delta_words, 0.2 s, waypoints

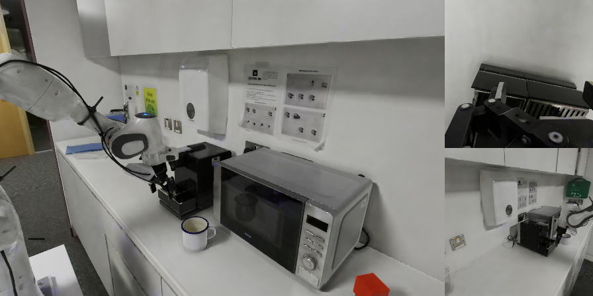R -230 484 851, 6 98 17, -85 -4 53, 88. Camera 576, 1 31 95, 100 -2 0

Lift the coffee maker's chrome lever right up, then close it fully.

R left 1 up 25 away 4 tipaway 2 cw 2 tipright 2
